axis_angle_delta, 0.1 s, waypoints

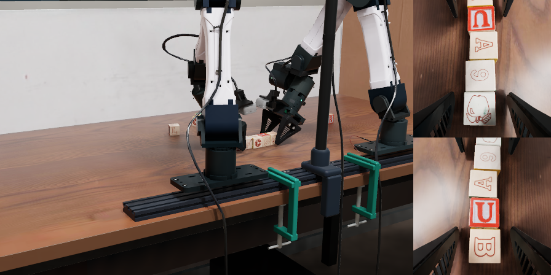R 281 -90 19, 2 58 -81, 100 4 5, 61. L 278 30 21, 3 -56 -83, -100 -1 -3, 62. Camera -897 812 408, 83 -49 -26, -51 -86 0

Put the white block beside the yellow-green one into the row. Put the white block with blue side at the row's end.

right position: 0.0 -0.5 1.1; rotation: -0.28 0.87 -0.41 1.4; gripper: 6.2
left position: 0.2 0.2 1.6; rotation: -0.39 0.65 0.65 0.5; gripper: 6.2
